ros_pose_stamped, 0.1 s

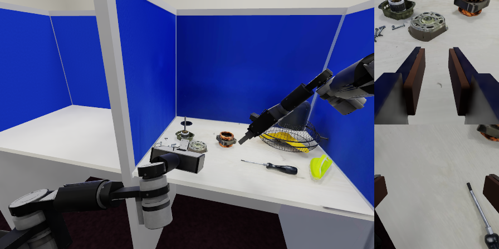R 705 -253 160, 41 38 -83, 68 -73 0, 74. L 665 -34 113, 84 -31 -44, -35 -94 0, 17. Base. Camera 123 -2 478, 91 -4 -42, -3 -100 3
right_pose: {position: {x: 0.7054, y: -0.2532, z: 0.1596}, orientation: {x: -0.891, y: -0.349, z: -0.271, w: 0.107}}
right_gripper: {position: 0.0740}
left_pose: {position: {x: 0.6651, y: -0.0338, z: 0.1134}, orientation: {x: 0.834, y: -0.149, z: 0.523, w: 0.093}}
left_gripper: {position: 0.0175}
base: {forward: 0.0000, left: 0.0000, turn_left: 0.000}

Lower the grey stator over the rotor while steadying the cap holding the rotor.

right_pose: {position: {x: 0.7051, y: -0.2535, z: 0.1595}, orientation: {x: -0.891, y: -0.348, z: -0.271, w: 0.107}}
left_pose: {position: {x: 0.6651, y: -0.0337, z: 0.1131}, orientation: {x: 0.834, y: -0.149, z: 0.522, w: 0.093}}
left_gripper: {position: 0.0167}
base: {forward: 0.0083, left: -0.0047, turn_left: 0.009}
